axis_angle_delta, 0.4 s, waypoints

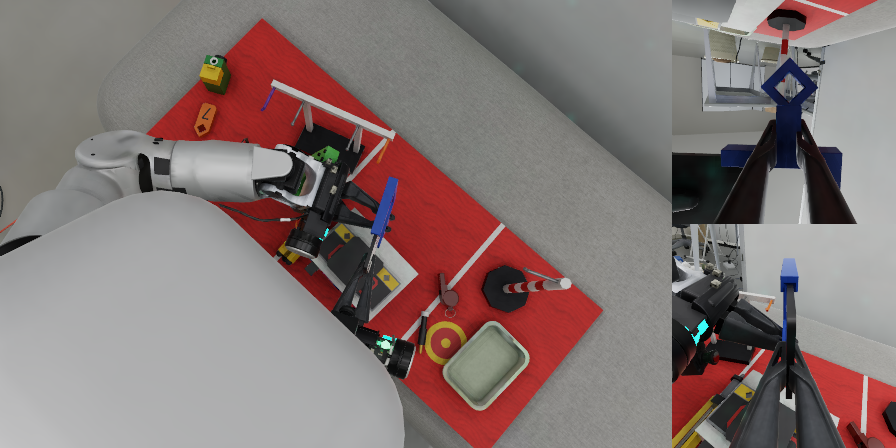R 226 -10 196, 90 43 -6, 43 -90 10, 4. L 285 18 144, 36 -84 -41, 90 42 -7, 14. Camera 168 -14 795, 11 11 -99, 69 -72 0

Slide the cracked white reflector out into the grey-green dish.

right position: -2.9 -1.7 0.0; rotation: -1.00 0.05 -0.08 1.3; gripper: 0.0
left position: 0.0 0.0 0.0; rotation: 0.27 0.01 0.96 0.2; gripper: 0.0
